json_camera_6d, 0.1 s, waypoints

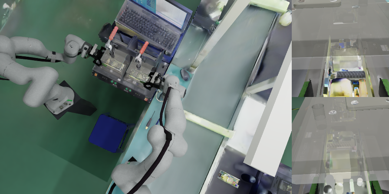R -20 -144 1449, -84 -35 42, 44 -88 15, 61. L -283 -278 1475, 86 47 20, -45 88 -15, 85. Camera 1441, 0 -16 -99
{"right": {"position": [-0.020, -0.144, 1.449], "rotation": [-0.315, -0.316, -0.895, 0.445, -0.882, 0.154], "gripper": 0.061}, "left": {"position": [-0.283, -0.278, 1.475], "rotation": [0.245, -0.035, -0.969, -0.446, 0.883, -0.145], "gripper": 0.085}}

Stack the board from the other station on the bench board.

{"right": {"position": [0.008, -0.086, 1.409], "rotation": [-0.332, -0.316, -0.889, 0.441, -0.885, 0.149], "gripper": 0.020}, "left": {"position": [-0.284, -0.277, 1.474], "rotation": [0.242, -0.031, -0.970, -0.449, 0.883, -0.140], "gripper": 0.085}}
